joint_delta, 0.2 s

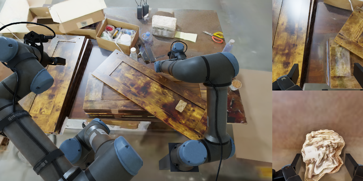R joints -78 -135 -96 -40 90 11, 660 -300 10, -1 -1 -100, 0 -100 1, 74. L joints -44 -54 -111 -84 70 41, 376 372 525, 48 1 -88, 1 -100 -1, 88. Camera -103 -38 1174, 46 2 -89, 1 -100 -2

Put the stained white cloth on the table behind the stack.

R498538501466505498513
